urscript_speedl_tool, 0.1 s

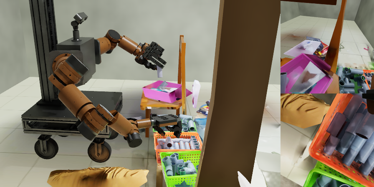R 183 834 1525, 8 99 8, -97 6 24, 59, tips -95 -72 150, -110 -133 155, -85 -150 152, -37 -90 42, -19 -109 35. L 143 472 1825, 65 76 -8, 51 -51 -70, 28, tips -96 76 147, -98 117 148, -62 118 142, -36 90 43, -18 109 35. Camera 973, 0 34 94, 100 0 0

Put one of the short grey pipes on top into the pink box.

speedl(in_tool([0.000, 0.000, 0.000, 0.00, 0.00, 0.00]), a=5) # right
rq_move(156) # right
set_thumb([0.000, 0.000, 0.000]) # right
set_index([0.000, 0.000, 0.000]) # right
set_middle([0.000, 0.000, 0.000]) # right
set_ring([0.000, 0.000, 0.000]) # right
set_little([0.000, 0.000, 0.000]) # right
speedl(in_tool([0.029, -0.075, 0.078, 0.37, 0.23, 0.12]), a=5) # left
rq_move(210) # left
set_thumb([0.000, 0.000, 0.000]) # left
set_index([0.000, 0.000, 0.000]) # left
set_middle([0.000, 0.000, 0.000]) # left
set_ring([0.000, 0.000, 0.000]) # left
set_little([0.000, 0.000, 0.000]) # left
